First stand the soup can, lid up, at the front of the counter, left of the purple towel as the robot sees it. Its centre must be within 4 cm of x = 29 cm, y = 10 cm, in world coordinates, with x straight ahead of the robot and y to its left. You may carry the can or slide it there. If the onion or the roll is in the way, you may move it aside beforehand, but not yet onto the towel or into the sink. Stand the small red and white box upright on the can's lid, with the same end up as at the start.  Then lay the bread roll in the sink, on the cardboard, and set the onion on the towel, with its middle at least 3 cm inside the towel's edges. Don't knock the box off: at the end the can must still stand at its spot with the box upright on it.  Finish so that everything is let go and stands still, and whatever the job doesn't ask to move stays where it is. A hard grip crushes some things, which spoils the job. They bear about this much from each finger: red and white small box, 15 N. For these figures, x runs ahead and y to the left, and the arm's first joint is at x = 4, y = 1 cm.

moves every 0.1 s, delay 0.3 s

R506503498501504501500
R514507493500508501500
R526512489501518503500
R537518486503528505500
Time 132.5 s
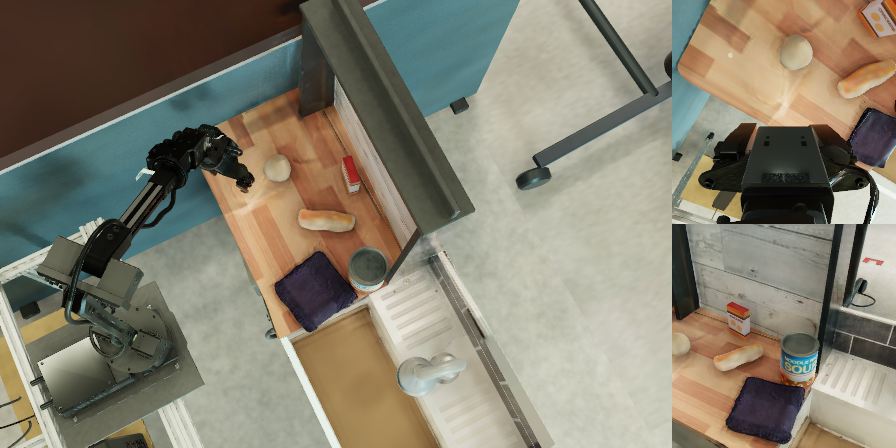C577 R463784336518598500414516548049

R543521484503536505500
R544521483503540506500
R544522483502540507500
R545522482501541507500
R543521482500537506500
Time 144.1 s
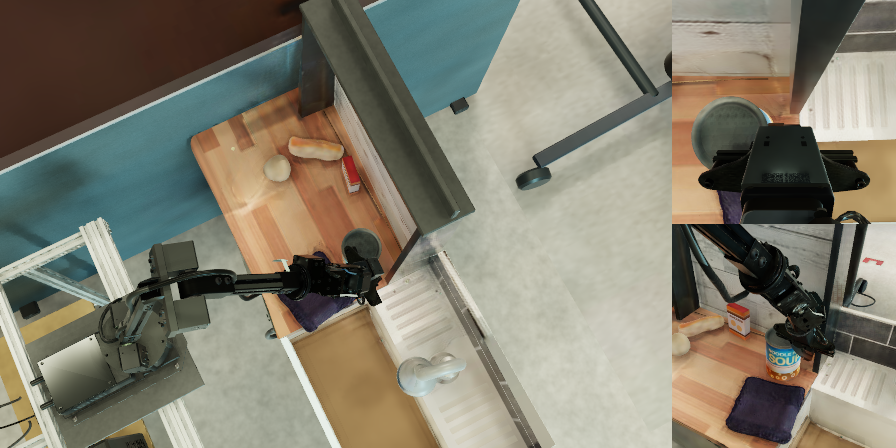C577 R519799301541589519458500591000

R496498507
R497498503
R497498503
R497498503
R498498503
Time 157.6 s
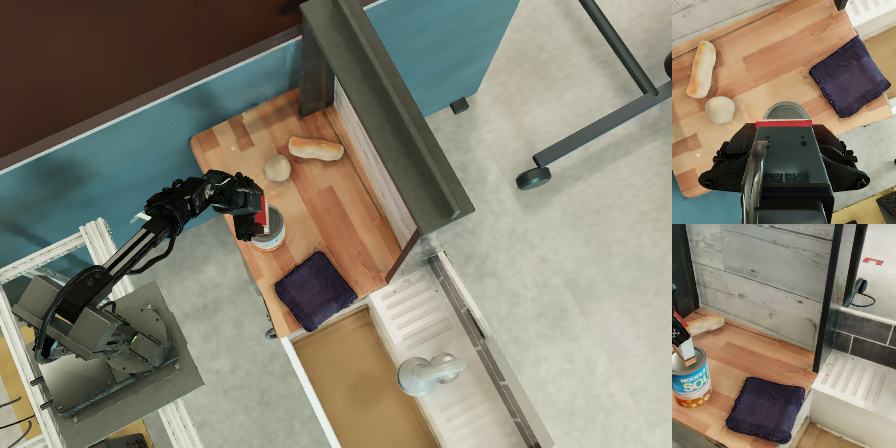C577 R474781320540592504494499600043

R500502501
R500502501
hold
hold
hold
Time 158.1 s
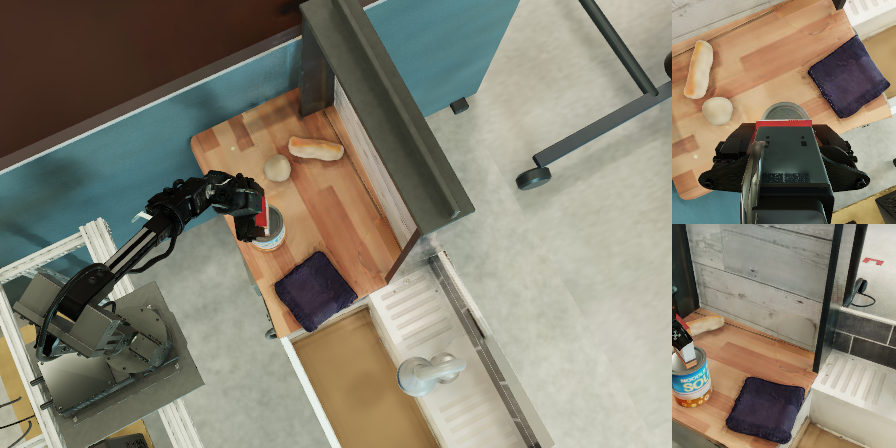C577 R474782319540591503495499600048

hold
R500493500
R500486500
R501472501501500501500
R502461502501501502500
R509468513502503502500
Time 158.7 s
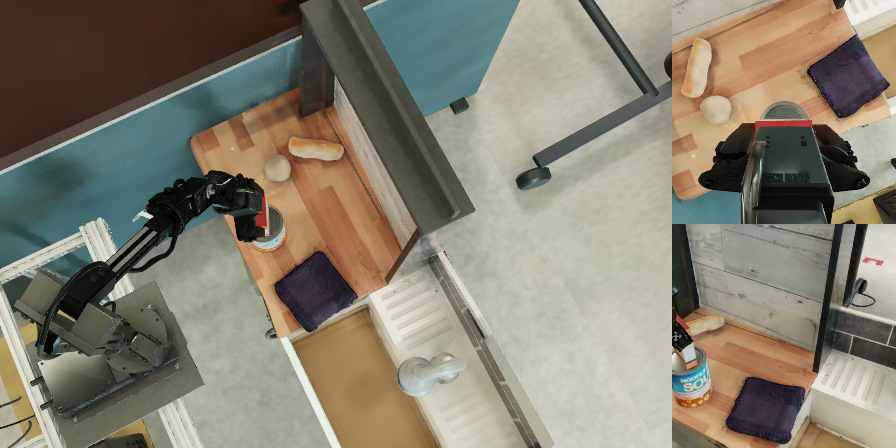C577 R474782319539592501494502600048

R514481522502504504500
R522498534501504508500
R528512542500506512500
R531524545499507514500
R531532544498508514500
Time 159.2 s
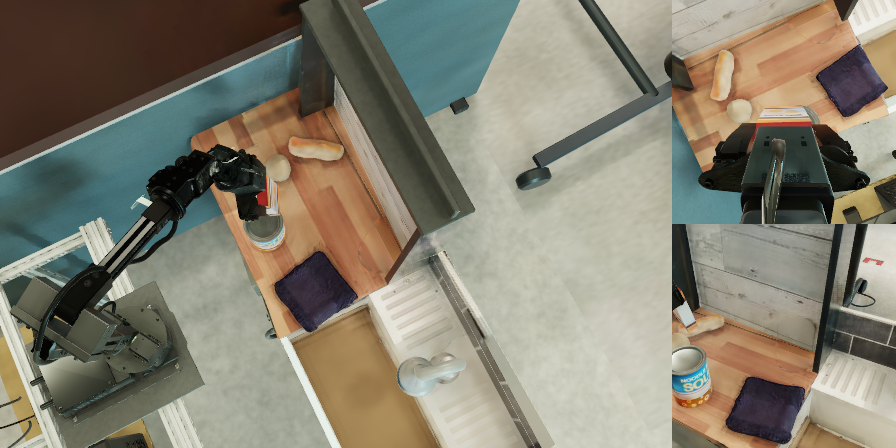C577 R478769329533594505496497600048

R527544537497507515500
R523552532498507514500
R517554521497506512500
R513551513497505510500
R508536507498503507500
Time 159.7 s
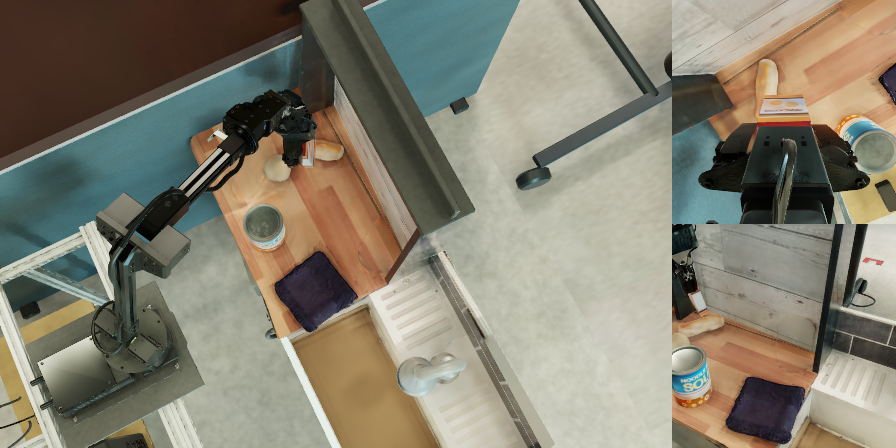C577 R491785352510599503509497600048

R505524502499502504500
R503511500
R502503499
R501504497
R502503497
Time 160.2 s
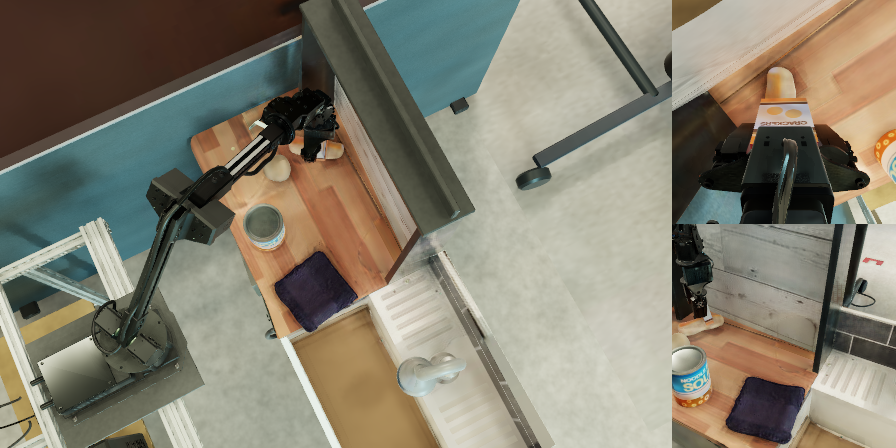C577 R494800357501600501514499599048

R501503497
R501503497
R501503498
R501502498
hold
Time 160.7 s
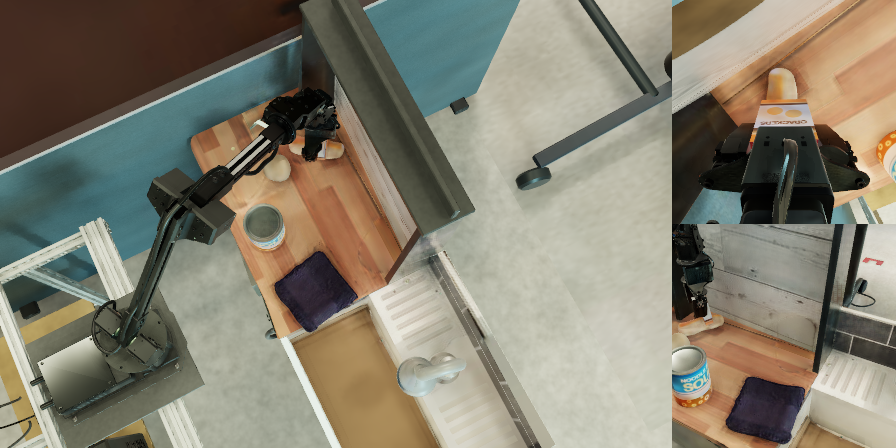C577 R494800357501600501514499599048

hold
hold
hold
hold
R500500500500500500495
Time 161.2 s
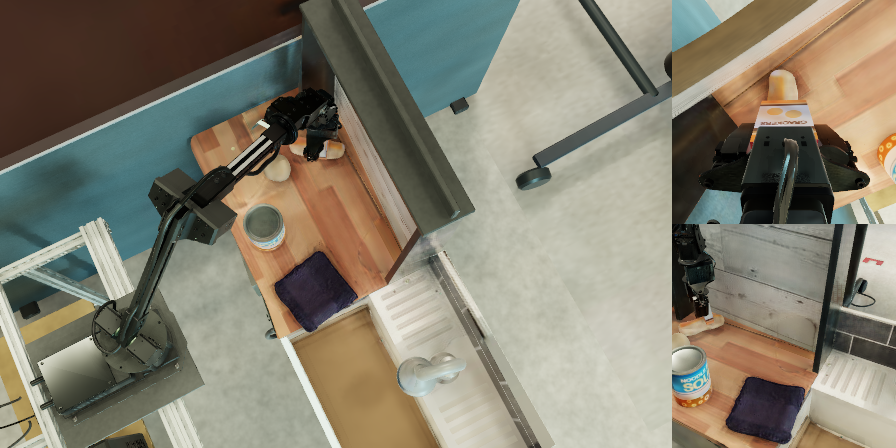C577 R495800357501600501514498599048

R499499501500500500495
R500499500500500500491
R500500500500500500492
R500500500500500500494
R500500500500500500495
R500500500500500500495
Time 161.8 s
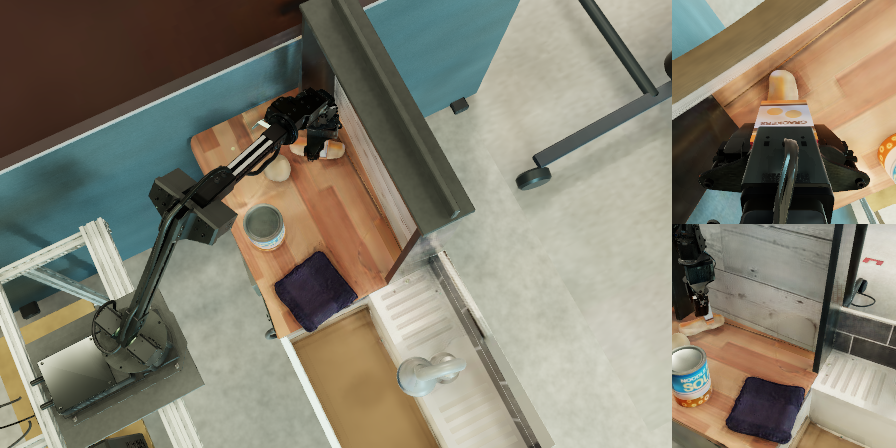C577 R495800357501600501514498599043

R500500500500500500506
hold
hold
hold
R500492499
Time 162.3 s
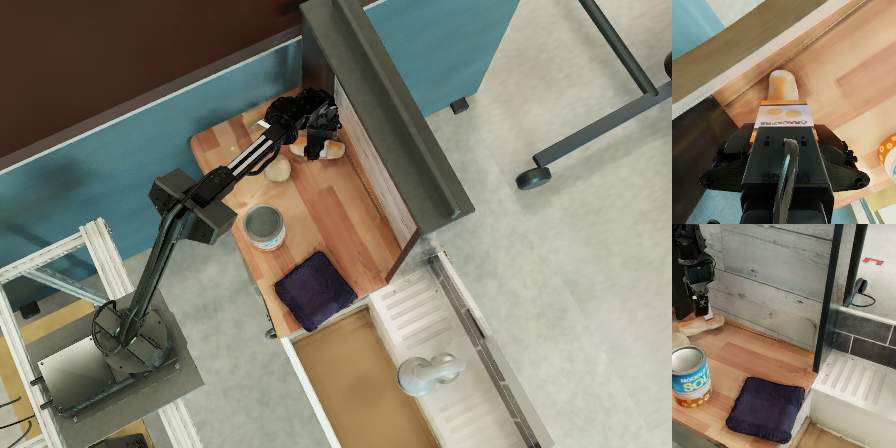C577 R495800357501600501514498599043

R500484497
R501480487499491502500
R503479477500482502500
R506486466500475503500
R508493459500469504500
R508499457500469504500
R508500458500470504500
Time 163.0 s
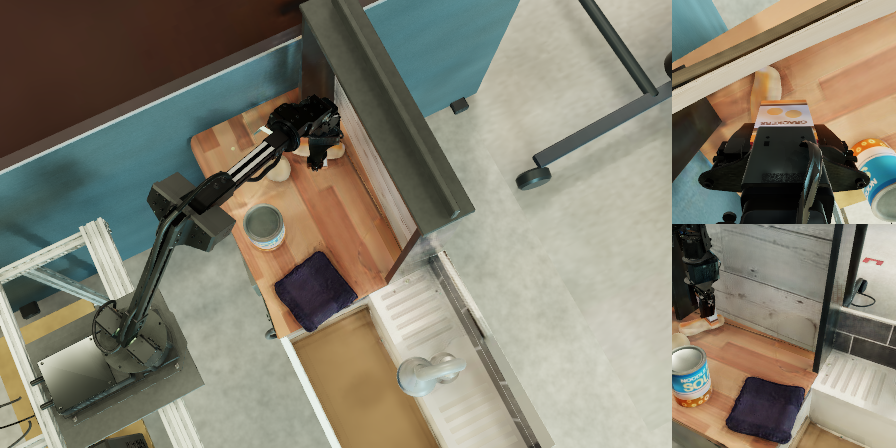C577 R495797348496600497487502599043

R508507464500477502500
R508514469501485501500
R505517479501492500500
R504515487
R502507495
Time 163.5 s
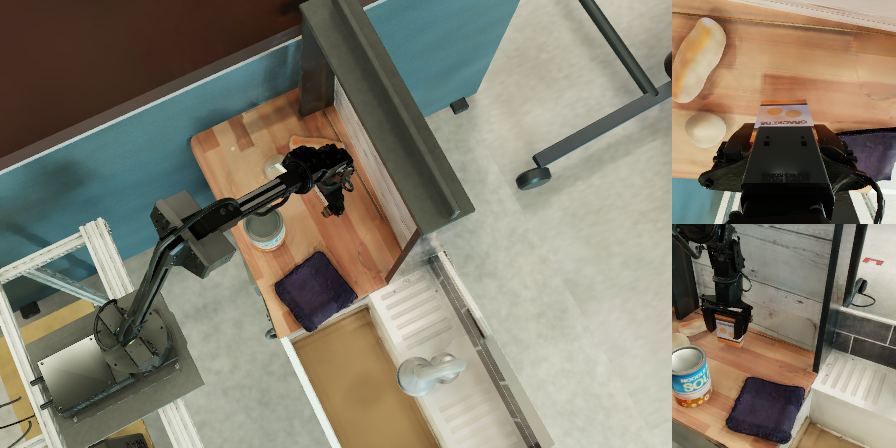C577 R498802328490599492440500580043

R501501499
hold
hold
R501498501
hold
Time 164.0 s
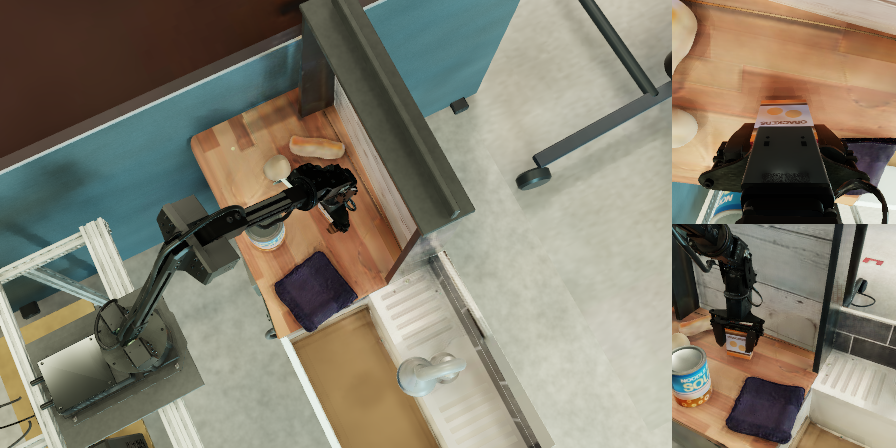C577 R499805325491599493439500579043

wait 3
R500504500
R500509500
R500511500500500499500
R499513499
R499508500
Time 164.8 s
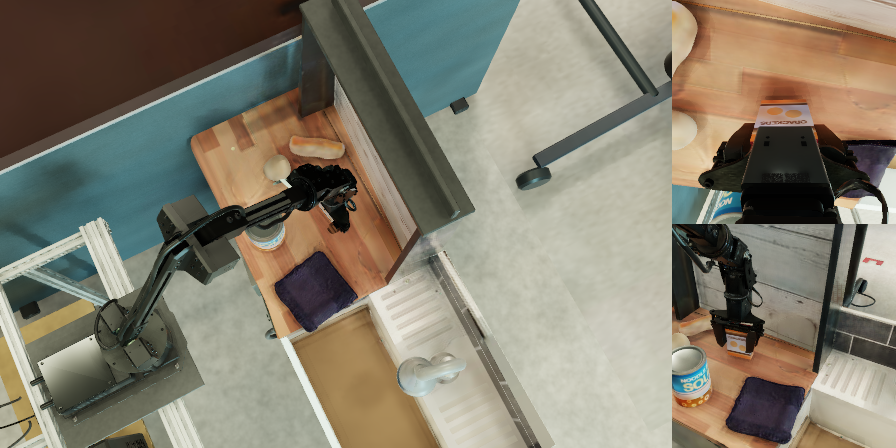C577 R500806325493600494439500579043

R498505500
R498505499
R498505499
R498505500
R498505500
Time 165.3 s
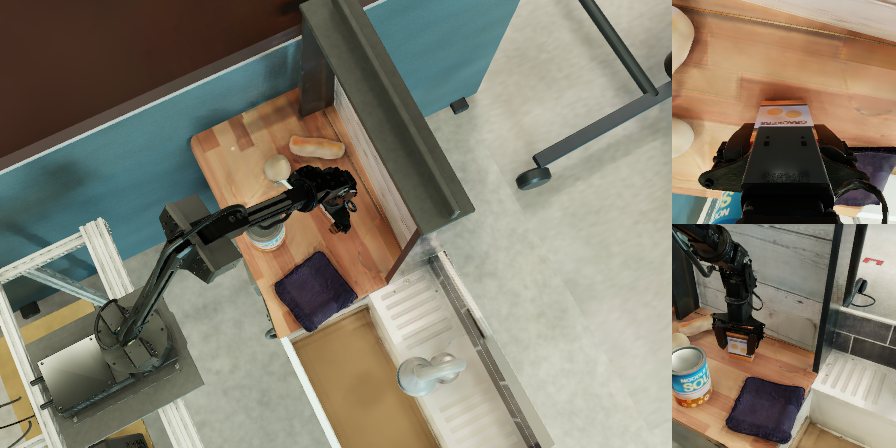C577 R500807326494600495439501579043

R498504499
R498504499
R499503499
R499503499
R499503499
R499502499
R499502499
R499502499
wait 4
R500501500500500500514
R500501500500500500506
R499502499
R499502499
hold
hold
R499501499
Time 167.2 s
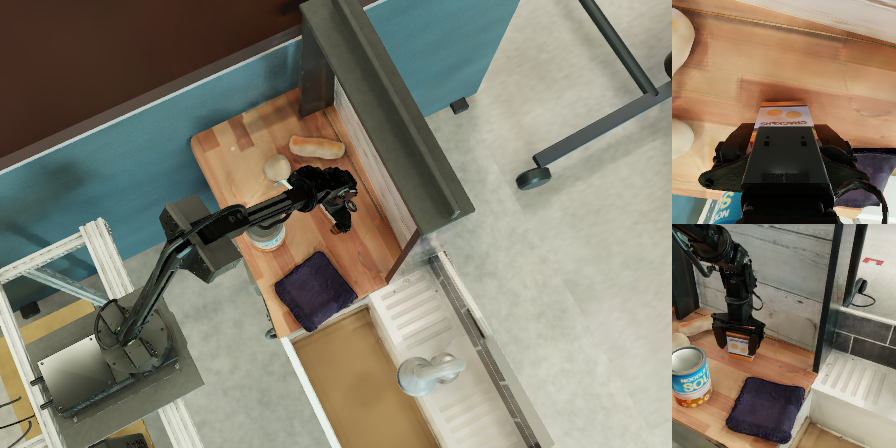C577 R500807326494600495439501579048

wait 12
R498501499498500503500
R497500498496500506500
R497499498494500508500
R496498497493500509500
R496498497493500509500
R497498497493500509500
R498497498494500508500
R498496498495500507500
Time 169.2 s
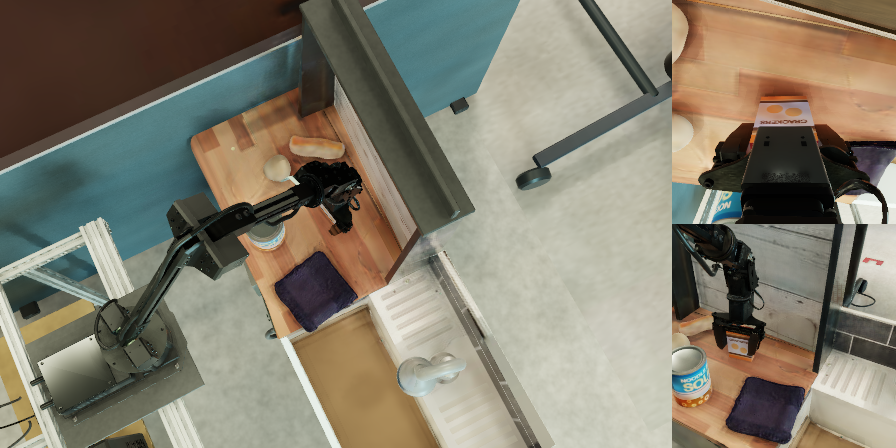C577 R499807325483598486439500579048

R498498499497500504500
R500498500
R500498500
R500498500
R500498500
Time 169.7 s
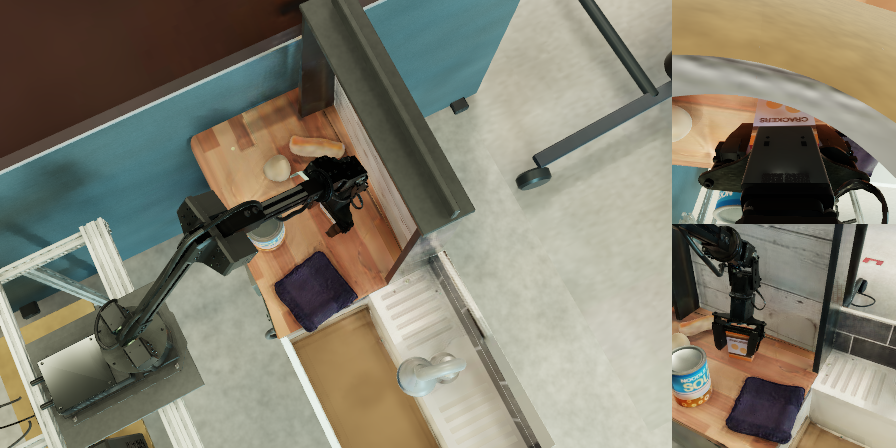C577 R498807324474594480438500579048

R500498500
hold
R498496499
R497493498
R496491497
R496488496
R498490498
R501491501
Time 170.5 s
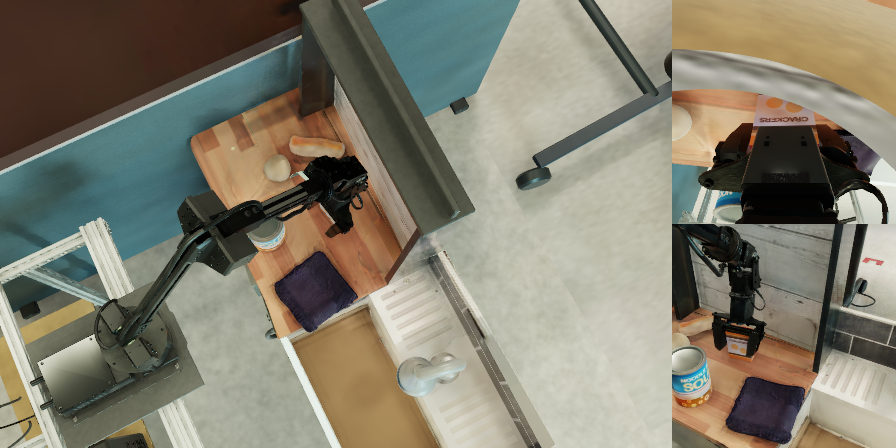C577 R497807323473594479438500579048

R502491501
R502491502
R502492502
R502492501
R502494501
R500496501
R501497500
R501498500
R501498501
hold
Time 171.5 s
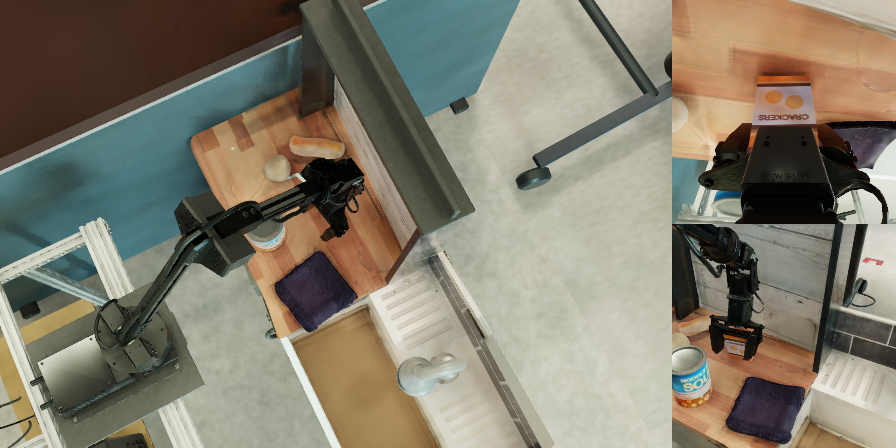C577 R496806322471593478438500579048

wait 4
R501497500
R501493500
R501491500
R501490501
R501490501
R501491501
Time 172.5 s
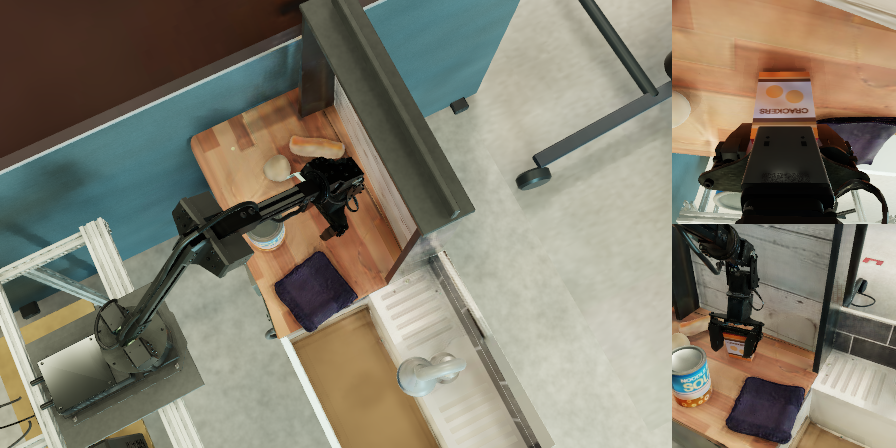C577 R495804322471593477438500579048

R501494501
R501498500
hold
hold
hold
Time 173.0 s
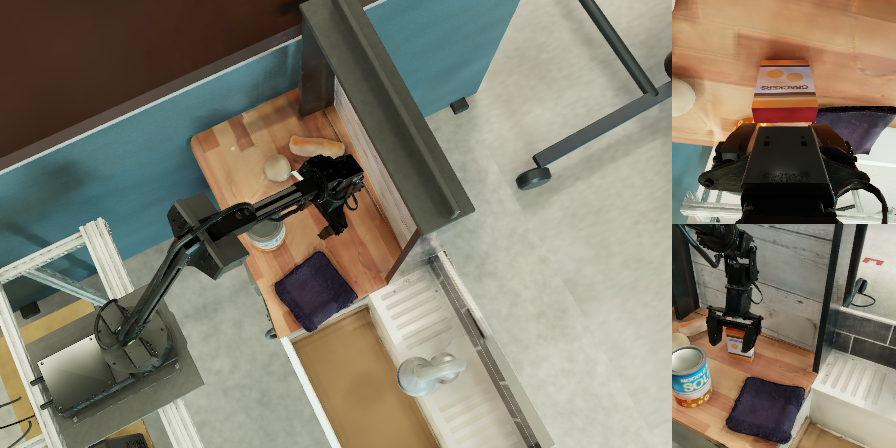C577 R495801322470593477438500579048

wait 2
R501493500500501499500
R500486500500503499500
R502481501499513494492
R503481503497523490492
R503484503497529489489
R504489504498533488493
R506492505499535488500
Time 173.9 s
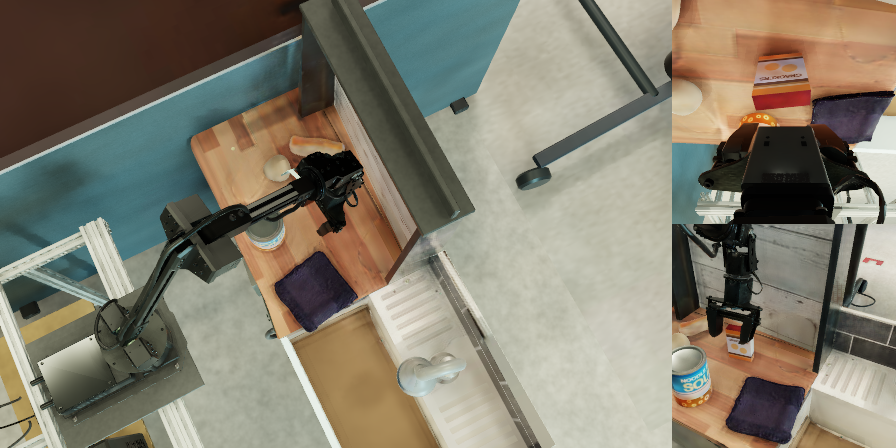C577 R496794323473594479454506588041

R507494506500535488500
R505498505500535490500
R504501505501535490500
R504505504502535490500
R504506504502535491500
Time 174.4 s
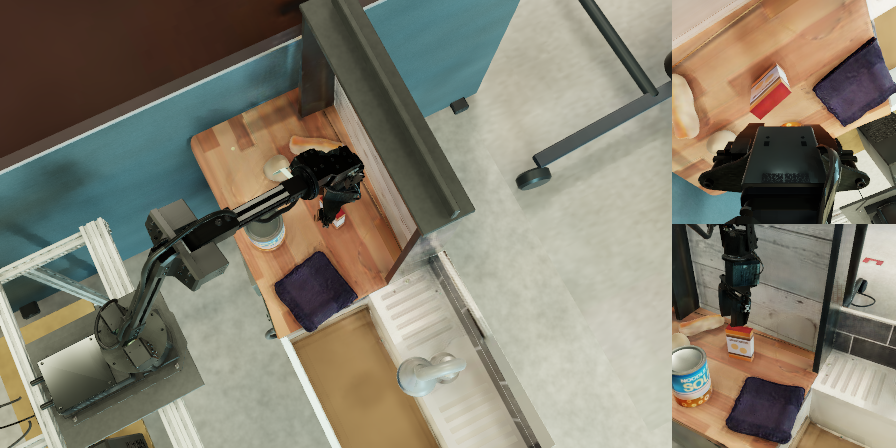C577 R499789325484598489518514597035

R503507504503532493500
R502508503503528494500
R500508502502519496500
R500506502501511497500
R500504502500505498500
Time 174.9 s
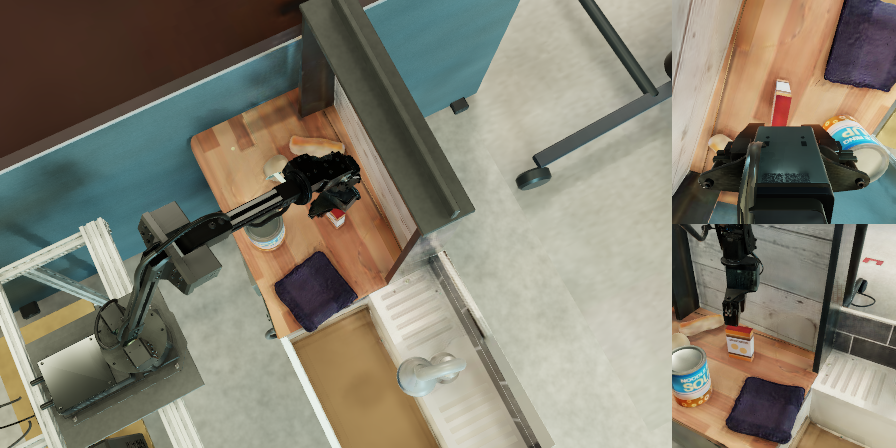C577 R501792327496600499573504568035

R499502501
R499502501
R499502501
hold
R499502501
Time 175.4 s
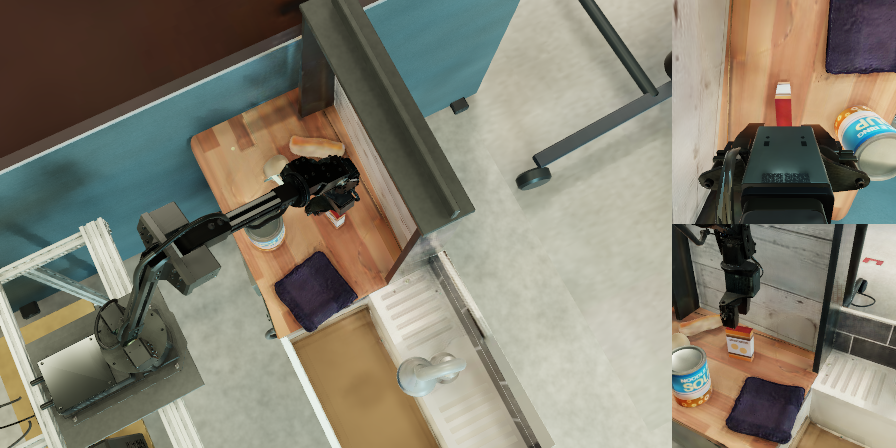C577 R502793327498600500580502560035

hold
hold
hold
hold
R500506500
R501512500
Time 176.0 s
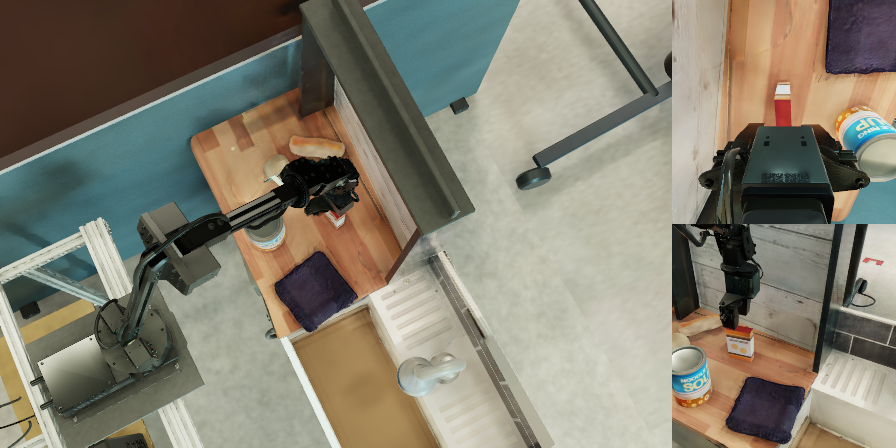C577 R502793327499600500580501560035

R500520499500499501500
R500526498
R499525497
R499521497
R499512498499498501495
R499506499499498501495
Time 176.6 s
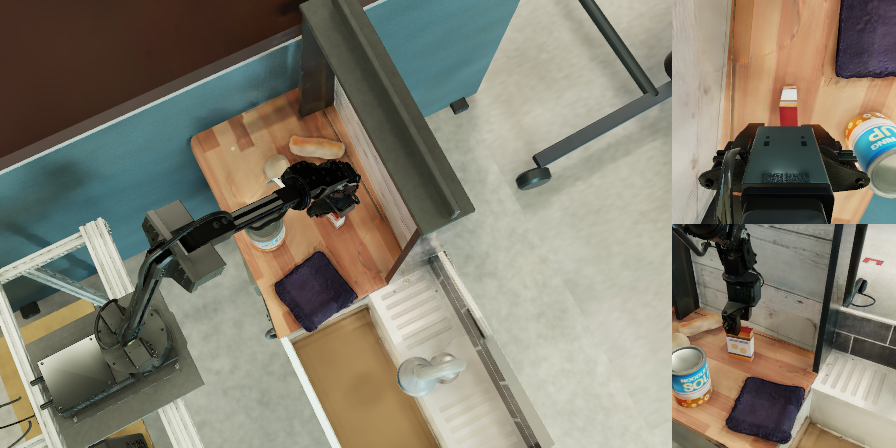C577 R503800328501600502580498560035

R499503499499499501491
R500503499500499501491
R500503499500499501491
R500503499500499501491
R500502500500499500491
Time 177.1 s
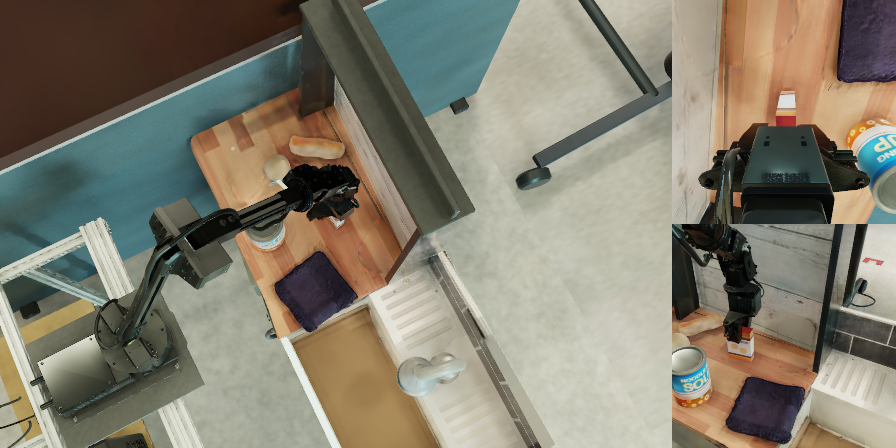C577 R503802327501600501580499560024

R500501500500499500492
R500500500500500500493
hold
hold
hold
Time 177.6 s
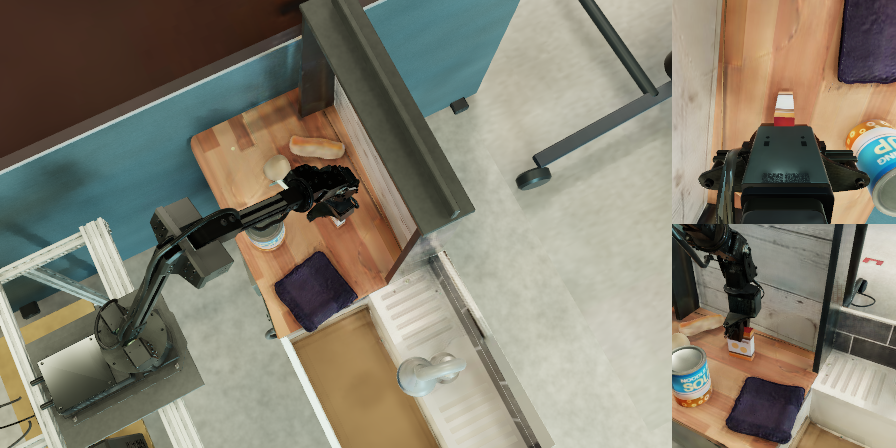C577 R502802327500600501579499561010

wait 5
R498494499
R497488499
R492473498500499500500
R487461497500497501500
R483446496501493499500
R477441495501490499500
R465448493501488499500
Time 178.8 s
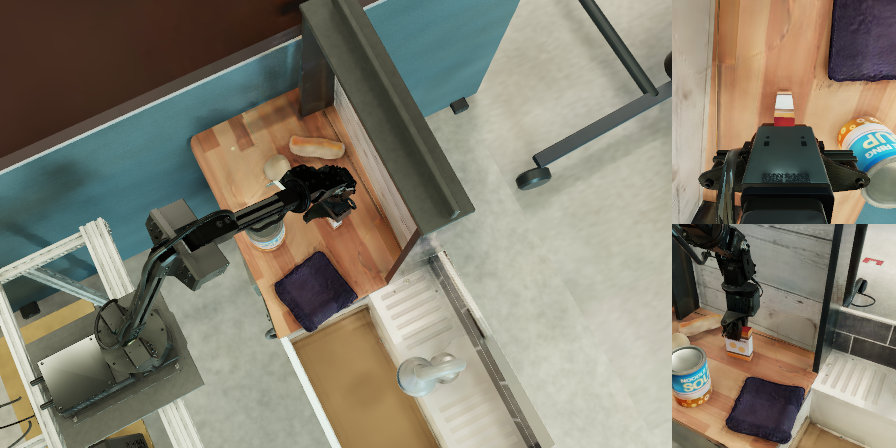C577 R500796326499600500579501561010

R456457491501486498500
R454478490500488499500
R457494491501490499500
R469505493501493500500
R482506497501495499500
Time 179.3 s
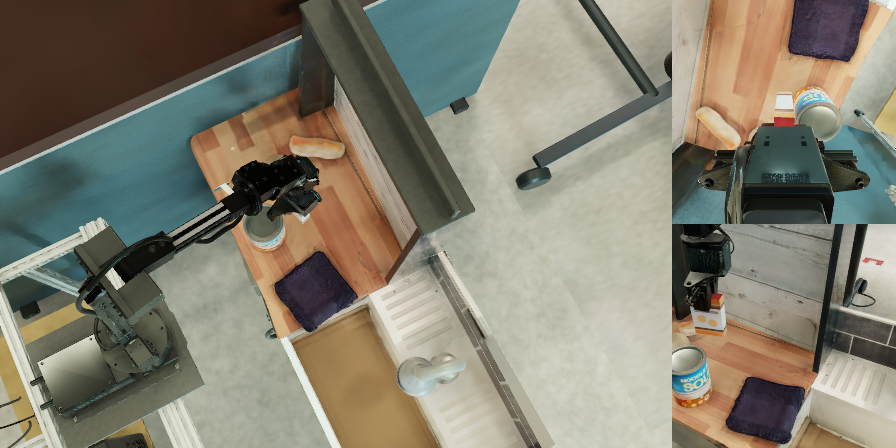C577 R483776322498600501567500574010

R492502499
R496499501
R499497501
R500497501
R500497501
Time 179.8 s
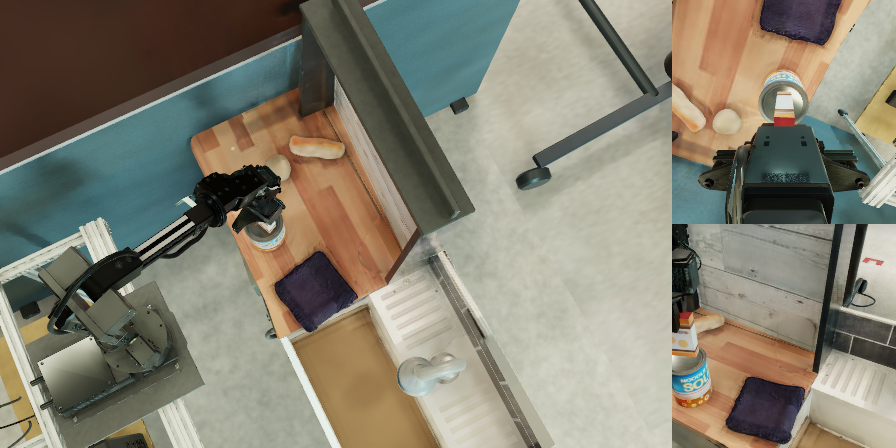C577 R474779319497600500562502578010

R500497501
hold
hold
hold
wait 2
R500507500
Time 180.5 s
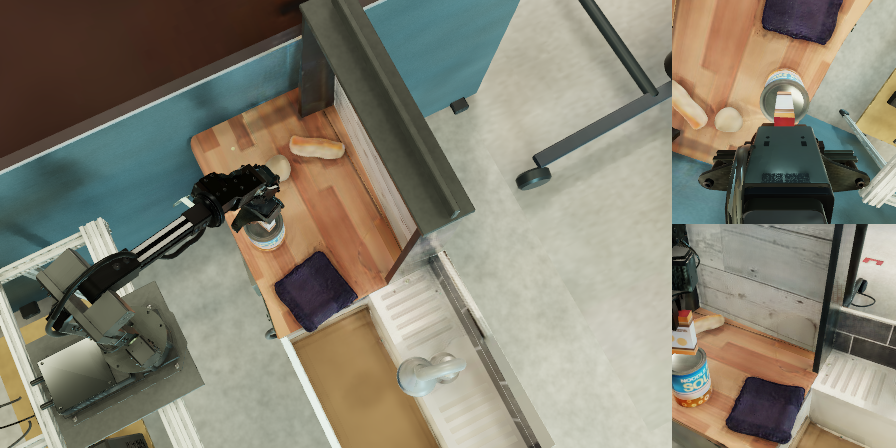C577 R474778319498600500562501579010

R500514500
R499516500
R499515499
R499510499499501501525
R499505499499501501525
R499503499499500501515
R500503500
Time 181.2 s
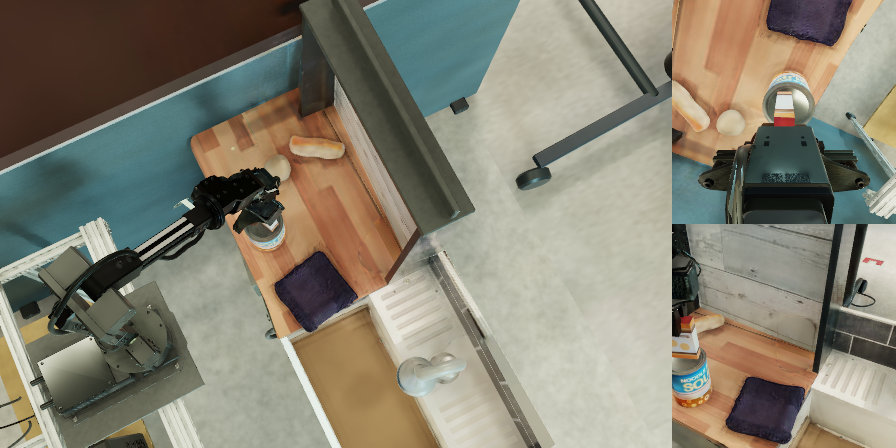C577 R474782320500600502562498579019

R500503500
R499503499
hold
hold
hold
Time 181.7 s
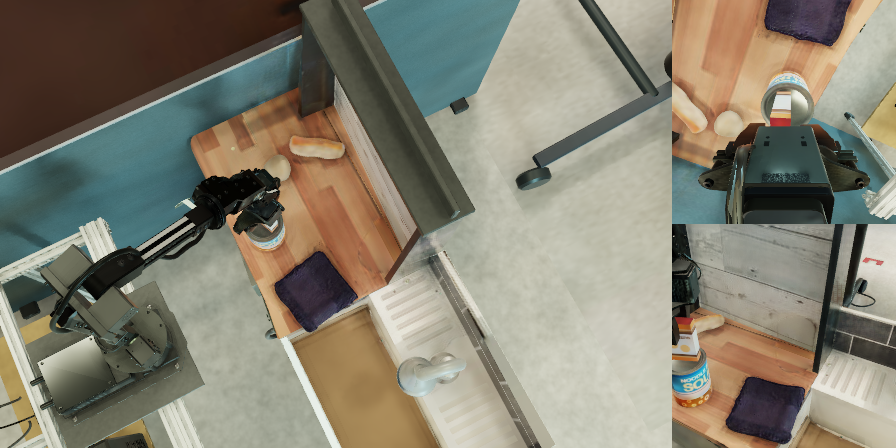C577 R474782320500600502562499579033

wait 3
R500493500
R500486500
R502474502
R502466503500498500500
R510472516502495498515
R514484525502493498515
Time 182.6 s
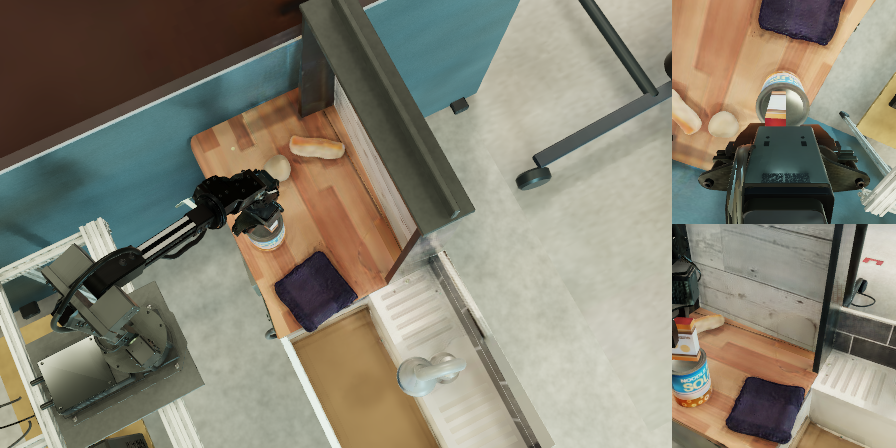C577 R473781319496600498562504579033

R520497538500489500508
R525507548499486501500
R527519551499484501500
R525527550498482501500
R521539542498483501500
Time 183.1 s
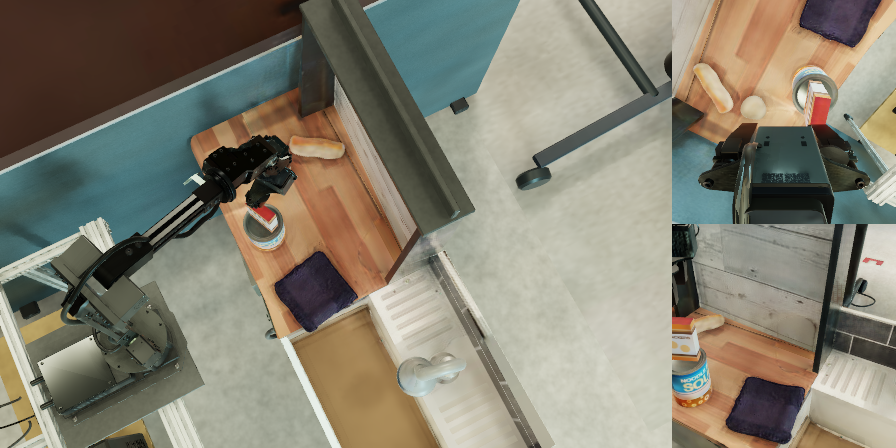C577 R482773334500600503549498587048

R518548536498483501500
R513549525498486501500
R510548519500489500500
R506534511500494500500
R505522508500497500500
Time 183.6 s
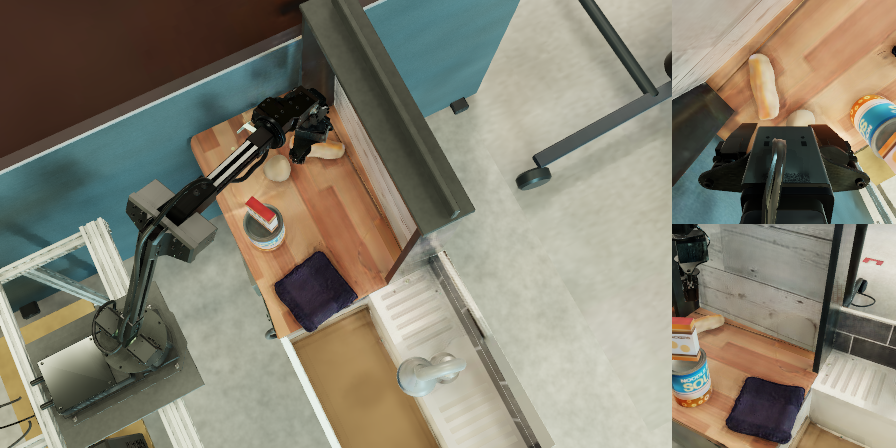C577 R492791353498600500521501598048

R503508505
R502501504
R502498502
R502497502
R501498502
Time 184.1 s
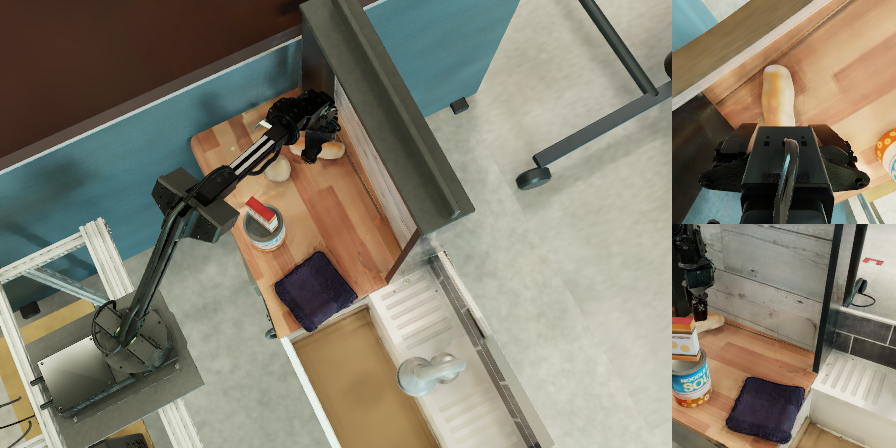C577 R494802356497600499514502599048

R501497502
R501498502
R501498502
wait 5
R501506500
R502512501
R502521501
R501528500
